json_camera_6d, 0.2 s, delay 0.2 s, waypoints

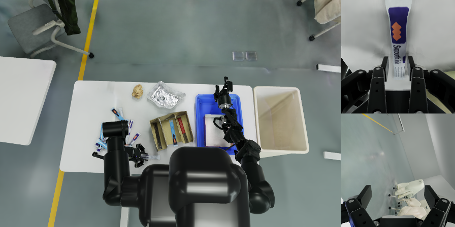R 292 -186 1255, -2 -90 43, 36 -41 -84, 87. L -151 262 1311, 44 28 85, 3 -95 30, 33. Camera 1351, 0 -30 -95
{"right": {"position": [0.292, -0.186, 1.255], "rotation": [-0.934, -0.138, -0.330, 0.357, -0.408, -0.840], "gripper": 0.087}, "left": {"position": [-0.151, 0.262, 1.311], "rotation": [-0.899, 0.107, 0.424, 0.028, -0.954, 0.300], "gripper": 0.033}}

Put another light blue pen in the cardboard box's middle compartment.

{"right": {"position": [0.292, -0.186, 1.255], "rotation": [-0.934, -0.138, -0.330, 0.357, -0.408, -0.840], "gripper": 0.087}, "left": {"position": [-0.155, 0.261, 1.311], "rotation": [-0.903, 0.119, 0.413, 0.012, -0.954, 0.300], "gripper": 0.036}}
